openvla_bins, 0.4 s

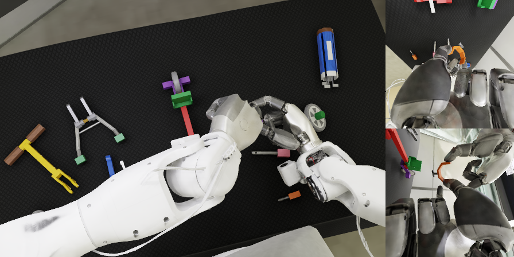R 121 -30 811, -99 -17 3, -15 76 -64, 9, tips -38 -88 192, -37 -103 192, -20 -77 100, 0 -78 94, 18 -84 82. L 86 -15 792, -8 -15 99, 52 -85 -8, 47, tips -48 69 196, -47 128 197, -22 77 101, -3 78 96, 16 84 85. Camera 940, 0 -26 -97

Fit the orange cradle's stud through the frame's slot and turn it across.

129 128 128 128 128 128 27 128 128 128 128 128 128 128 128 128 128 128 128 128 128 128 128 129 128 127 130 124 0 128 128 128 128 128 128 128 128 128 128 128 128 128 128 128
